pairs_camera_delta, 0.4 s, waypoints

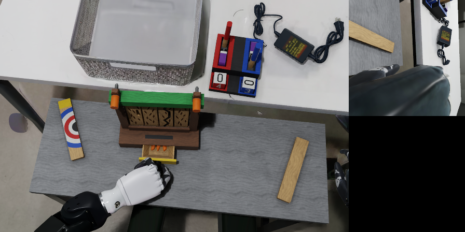R 369 95 857, -31 -52 80, 12 -85 -51, 25, tips -29 86 167, -31 135 176, -32 98 117, -51 101 113, -69 103 108. L -41 126 956, 26 -49 83, 94 -8 -34, 17, tips -12 101 167, -14 139 177, 0 104 118, 20 108 119, 38 109 119. Camera 875, 0 -36 -93

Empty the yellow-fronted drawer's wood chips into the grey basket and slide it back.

R: position x=+0 y=+0 z=+0 rotation rx=-0.3 ry=-0.4 rz=-0.3 grip=+7 thumb thumb_x=+0 thumb_y=+1 thumb_z=+0 index index_x=+0 index_y=-1 index_z=+0 | L: position x=-5 y=+51 z=-20 rotation rx=-0.7 ry=-0.3 rz=+0.0 grip=-17 thumb thumb_x=+0 thumb_y=+0 thumb_z=+0
